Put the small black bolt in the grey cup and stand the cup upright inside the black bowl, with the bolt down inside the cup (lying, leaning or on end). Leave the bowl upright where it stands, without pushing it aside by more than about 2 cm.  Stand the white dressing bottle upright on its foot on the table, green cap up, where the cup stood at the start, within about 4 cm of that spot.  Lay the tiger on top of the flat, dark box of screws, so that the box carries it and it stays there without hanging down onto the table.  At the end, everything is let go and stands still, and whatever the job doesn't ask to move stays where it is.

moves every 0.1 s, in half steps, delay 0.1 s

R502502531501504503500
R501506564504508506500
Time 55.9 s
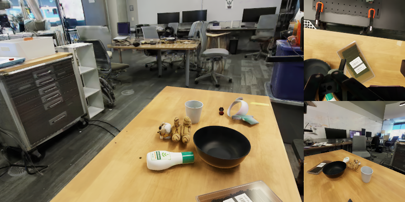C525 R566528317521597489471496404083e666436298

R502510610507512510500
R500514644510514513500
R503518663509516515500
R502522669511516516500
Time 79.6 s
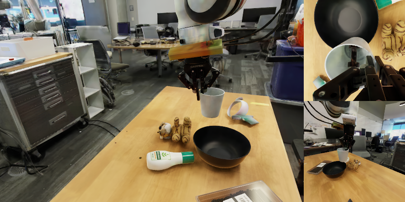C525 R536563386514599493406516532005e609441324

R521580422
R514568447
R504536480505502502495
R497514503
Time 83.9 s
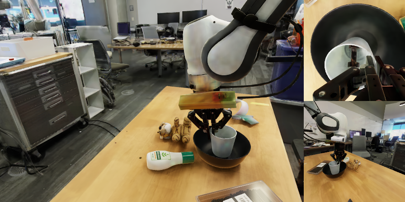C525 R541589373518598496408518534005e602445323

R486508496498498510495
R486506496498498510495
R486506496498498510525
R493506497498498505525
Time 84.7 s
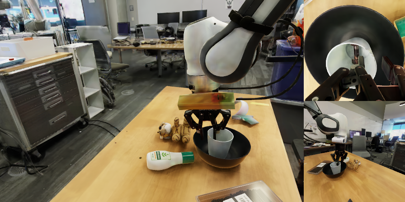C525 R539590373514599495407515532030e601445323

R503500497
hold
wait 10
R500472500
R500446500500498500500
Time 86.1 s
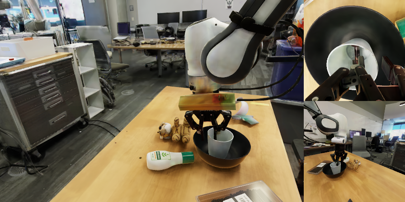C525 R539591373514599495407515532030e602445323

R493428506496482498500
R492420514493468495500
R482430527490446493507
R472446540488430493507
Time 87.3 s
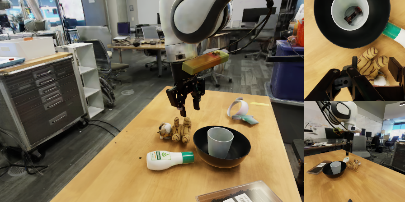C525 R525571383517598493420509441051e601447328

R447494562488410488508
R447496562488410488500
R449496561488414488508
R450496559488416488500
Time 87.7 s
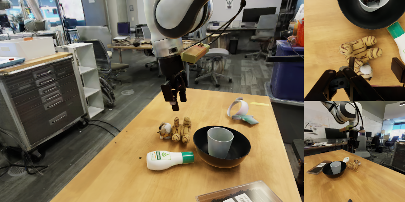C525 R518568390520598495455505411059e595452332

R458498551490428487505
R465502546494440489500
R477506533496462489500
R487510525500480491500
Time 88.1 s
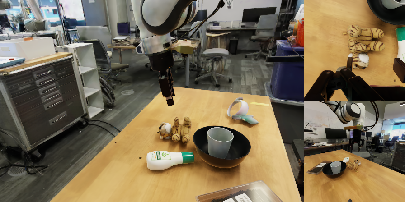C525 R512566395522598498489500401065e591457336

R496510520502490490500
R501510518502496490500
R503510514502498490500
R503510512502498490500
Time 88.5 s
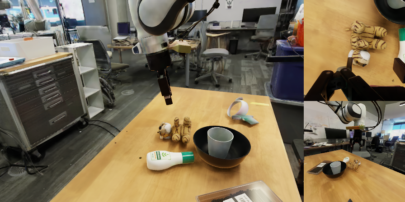C525 R510566396523597498495499400065e590459337

R500510511501498492500
R498506510
R498502505
hold
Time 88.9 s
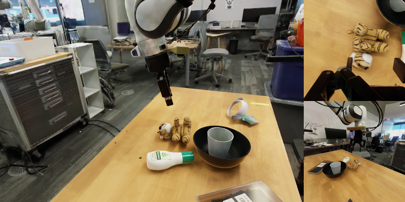C525 R511567398526596499496500400065e588461338

hold
R501496498
hold
hold
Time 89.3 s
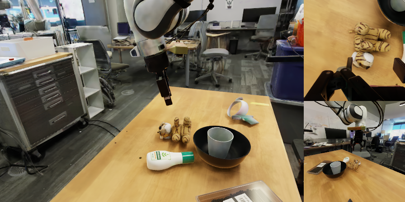C525 R510567398527596499496500400065e588462338

R503500497
R503500497
R503500497
R503500497
R503500497
R511528496
R519556497
R523580497
R522590501
R514580502
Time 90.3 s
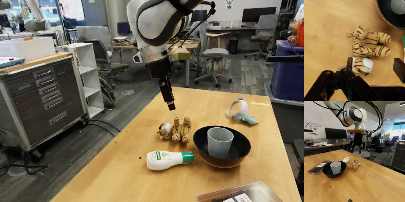C525 R513573397528596498496499400065e587462339

R509568504505500504500
R505554504504500506500
R503546503504500506500
R502536505504500506500
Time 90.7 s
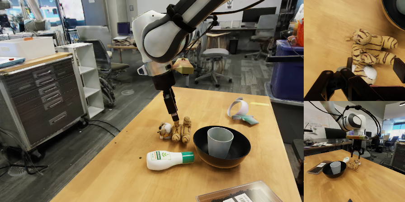C525 R516583397528596498496499400065e586464340

R500532504505500504500
R499528506
R499528506
R498528505505502504500
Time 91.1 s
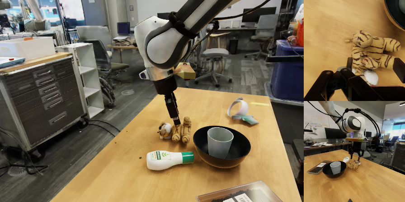C525 R517586397528596498496499400065e586465340

R499530506505502504500
R499530508505502504500
R497524507
R496518509
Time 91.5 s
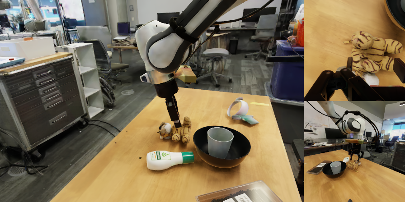C525 R518589396528596498496499400065e586465340

R494514508504500506500
R494510508504500506500
R494510508503500503460
R495510507503500503460
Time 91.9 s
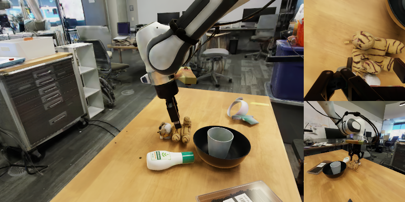C525 R518590397528596498496499400064e586466340

R496508505503500503460
R498506504503500503460
R499504502502500501460
R500502500500502500465
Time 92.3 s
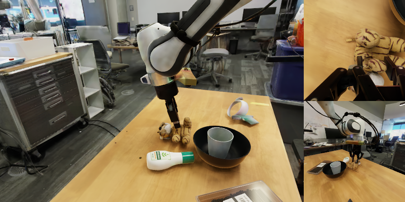C525 R517591398526596500496501400033e586466341

R501502498500502500471
R501502498500502500473
R501502498500500500474
R501500498500500500474
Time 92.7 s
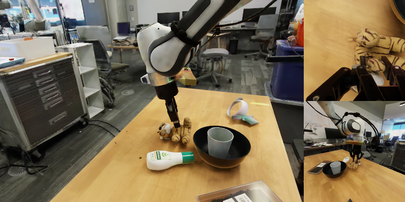C525 R517591398526597500496501400027e586466341

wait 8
R501466498
R501434498
R502386496
R508346492499500497475
R514344484497498497477
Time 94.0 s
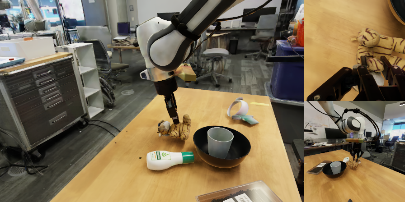C525 R516585398525597500495501400024e587463339

R519360478497496497477
R531400450497492497477
R545436423497490497490
R562460383498486495490
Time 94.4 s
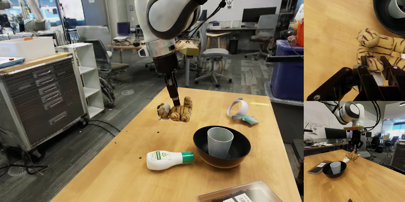C525 R517567394525597500496501400024e594454335

R576470356500484496490
R581472341501482498490
R585474336504484502490
R587474337503484503490
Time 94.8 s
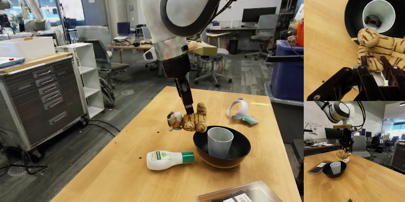C525 R525565373528596500503499400023e602446327

R588476340505484504490
R586486343505484504490
R585496347505484504490
R575522363505482504490
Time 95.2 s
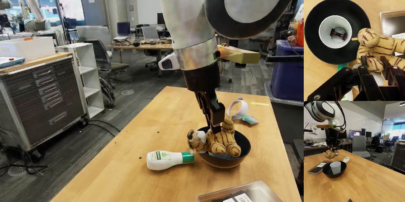C525 R537565348528596502511498401023e615438317

R567542377504482506490
R546556415504486506490
R527562448503490503490
R508538482503494503490
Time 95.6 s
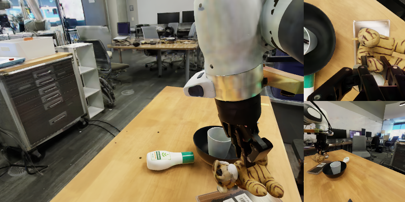C525 R547574328527596505520499402023e621435312

R493516501
R483500508
R481492509
R481492509
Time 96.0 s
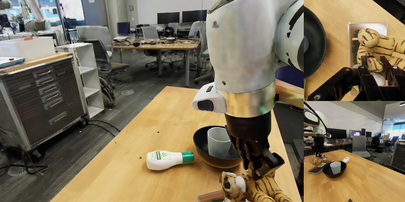C525 R550578326526596505521500402023e621435311

R482492507
R484492506
R489494504
R495498502
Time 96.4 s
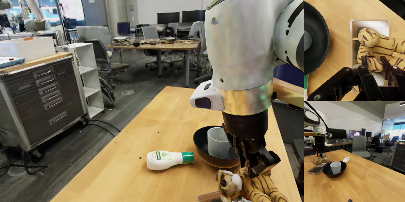C525 R548577327525597506522501402022e621435311

hold
hold
hold
hold
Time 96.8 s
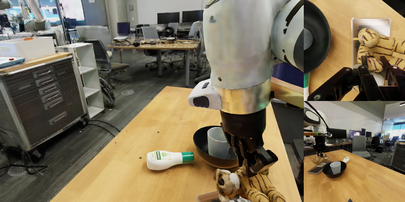C525 R547577327525597506522501402022e620435311

hold
hold
R504498502
R502498501
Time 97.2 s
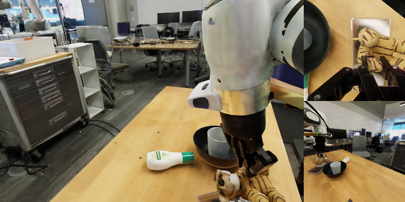C525 R547577327525597506522501402022e620435312

hold
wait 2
R500512500
R498522499
R497530501
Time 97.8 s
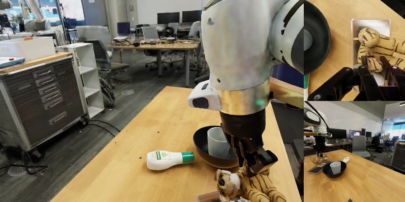C525 R548577327526596506522501402022e620436312

R494532499
R491532500
R487530501
R487528501
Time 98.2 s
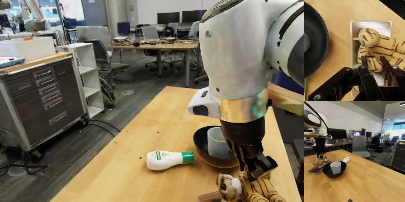C525 R548581327528596506522500402022e617436312

R487528501
R488526501499500506490
R488520501499500506490
R488514501
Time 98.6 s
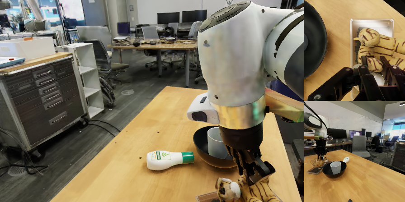C525 R548584327528596506522500402022e615437313

R488510501499500506490
R488508501499500506490
R490506502499500506539
R493506501500500504539
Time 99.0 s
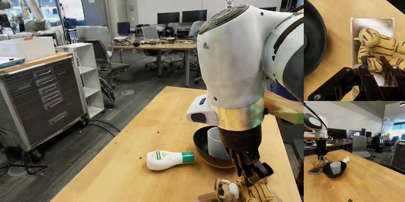C525 R547584327527596506522500402022e614438313

R497506501501500503538
R502504501499500502530
R504502500500500500521
R504500500500500500512
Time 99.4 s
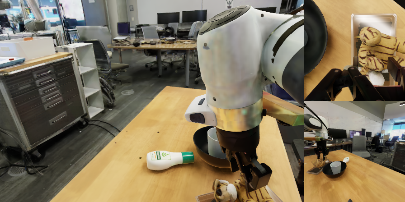C525 R546585327526596506522501402052e613438314

R504500500
R504500500
R504500500
hold
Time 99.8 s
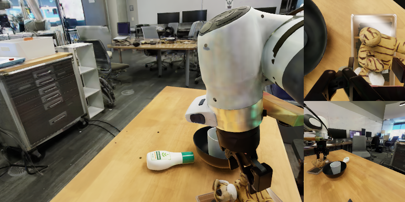C525 R547585327526596506522501402060e613438314

hold
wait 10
R494472499
R488448497
R476434509499502502500
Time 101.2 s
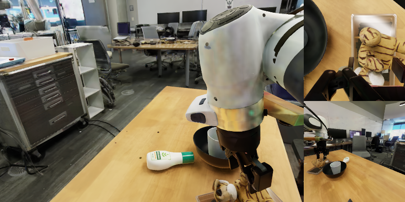C525 R546584327525597507522501402060e614437313

R469426521498502504500
R453454552496506509500
R441484579492508514500
R429516611489510519500
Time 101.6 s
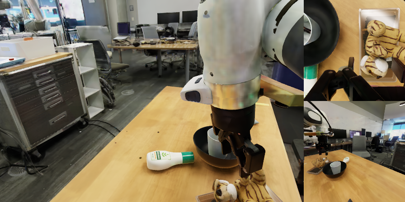C525 R541576332519598508520504402060e619436313

R414538632489510526500
R407554638488510527500
R403562637489510526500
R413558615490508522500
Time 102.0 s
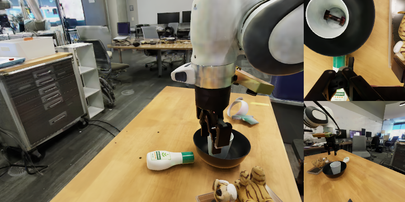C525 R531577350505600504514504401060e615438318

R421552594492506518500
R442540558493502510500
R459530530493500506500
R471522511495500502500
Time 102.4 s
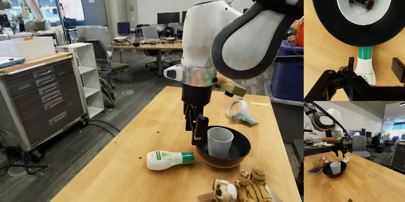C525 R523582364496600503509503400060e607442324

R477516503
R482514501
R482516501
R485516500
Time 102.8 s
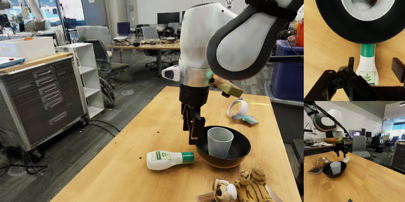C525 R522583365495600502509503400060e606443325

R489514500
R495508502
hold
hold
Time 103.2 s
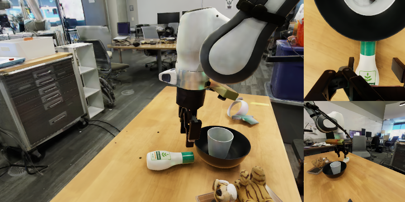C525 R520585365495600501509501400060e604445326

R503494499
R503496497
R506496496
R505496498
R505496498
R505496498
R505496498
R505496498
R503526497500496500500
R504552495500492500500
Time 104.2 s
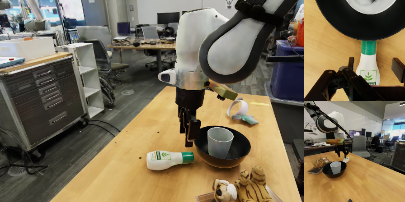C525 R520585365495600500510501400060e603445327

R502556496500492500500
R496570498499494502500
R493570501
R489566504501496503500
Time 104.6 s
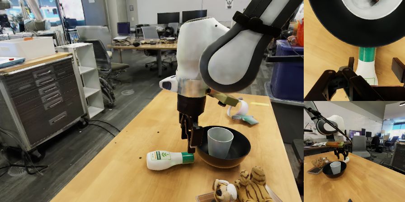C525 R521591364496600499513500401060e601447328

R487560505
R484544506
R482536507
R482532507
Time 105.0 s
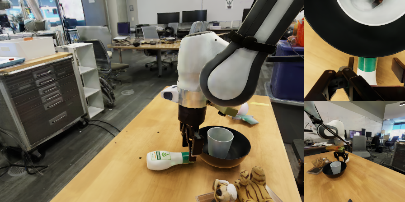C525 R522598363497600499514499401060e597450330

R482532507
R482534507
R483536508
R483536508
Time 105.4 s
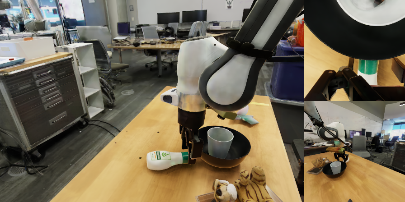C525 R521600363497600499514499401060e596451331

R483532508
R483526508
R483520508
R483516508
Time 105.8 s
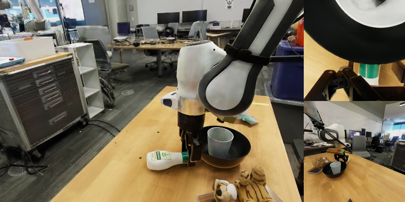C525 R521603364497600499514499401060e594453332

R484516506
R487514505501498503460
R492512503501498503460
R497506503502500501460
